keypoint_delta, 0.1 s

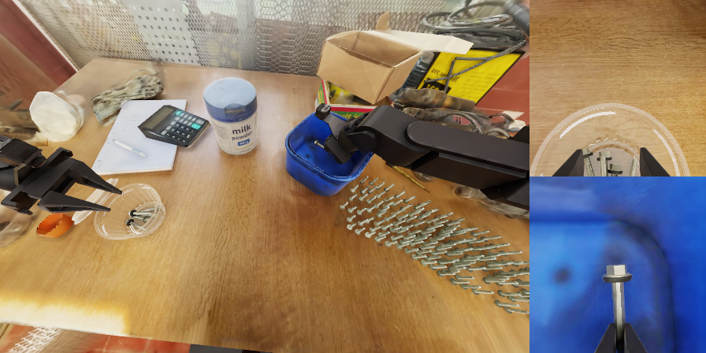R 187 365 320, -15 87 47, 69 -24 68, 5. L -287 288 124, 77 62 -11, -12 -3 -99, 32. Base. Camera 410, 1 85 52, 100 -1 0

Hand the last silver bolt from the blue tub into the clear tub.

R502463501492495505485498499 L514493511502497495504496504 B500500500
